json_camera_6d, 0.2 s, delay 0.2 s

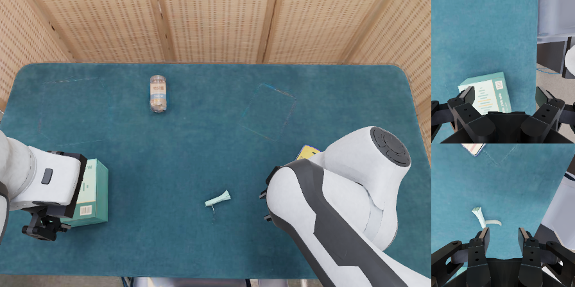R 123 144 673, -37 43 82, 16 90 -40, 40. L -276 112 556, 1 39 92, -7 92 -39, 85. Camera 876, 0 -37 -93
{"right": {"position": [0.123, 0.144, 0.673], "rotation": [0.916, 0.011, 0.401, 0.164, 0.902, -0.400], "gripper": 0.040}, "left": {"position": [-0.276, 0.112, 0.556], "rotation": [0.997, 0.061, -0.041, -0.072, 0.920, -0.386], "gripper": 0.085}}

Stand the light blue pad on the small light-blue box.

{"right": {"position": [0.048, 0.131, 0.771], "rotation": [0.771, -0.014, 0.636, 0.318, 0.874, -0.367], "gripper": 0.040}, "left": {"position": [-0.283, 0.113, 0.556], "rotation": [0.997, 0.075, -0.038, -0.083, 0.919, -0.385], "gripper": 0.085}}
